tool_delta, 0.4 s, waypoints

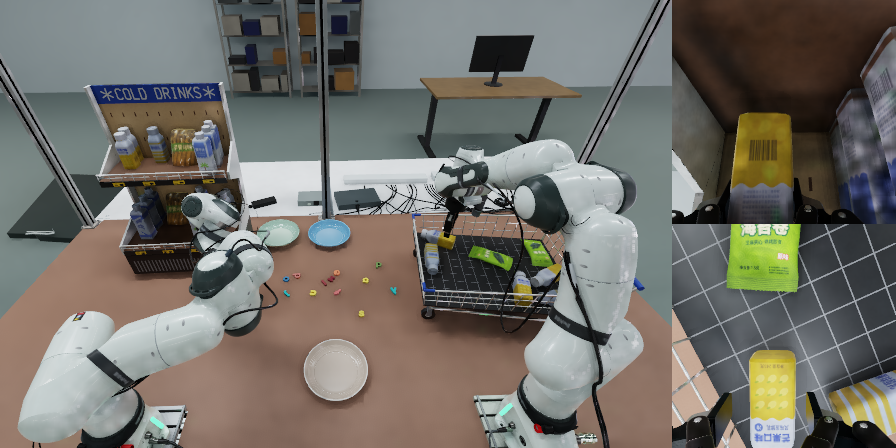R 443 811 1002, 0 100 0, -50 0 -87, 65. L -464 770 1116, -5 59 81, -100 -1 -6, 46. Camera 996, 0 61 79, 100 0 0

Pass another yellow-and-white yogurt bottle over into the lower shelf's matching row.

R501502498500500500499 L504500500501501500460
